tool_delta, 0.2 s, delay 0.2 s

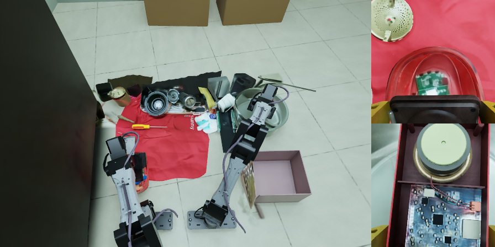R 379 924 680, 27 82 51, 88 0 -47, 70. L -242 867 378, -6 87 50, 100 2 8, 69. Camera 997, -1 84 54, 100 2 0

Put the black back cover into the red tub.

R470501528499495500490 L489504521498510500489
